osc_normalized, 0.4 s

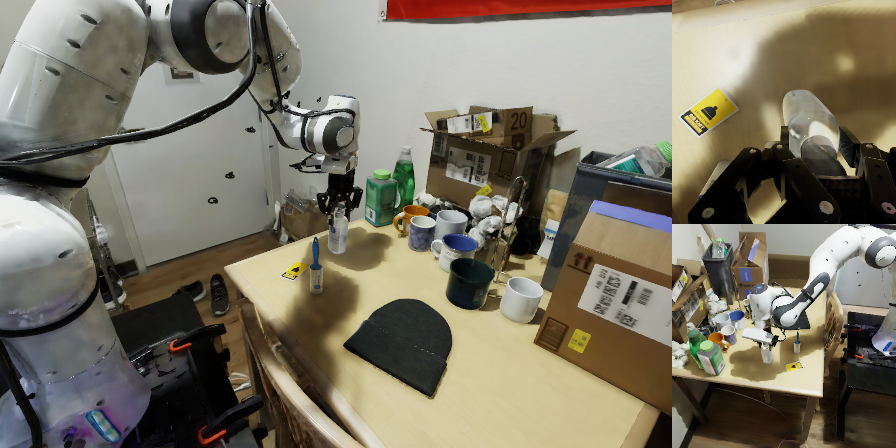R 628 223 124, -1 2 -100, 99 -12 -1, 47. Camera 108 -485 579, 52 72 -47, 82 -58 2

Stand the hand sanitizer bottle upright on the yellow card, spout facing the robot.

[-0.249, 0.018, -0.001, 0.009, -0.002, 0.450, 0.82]
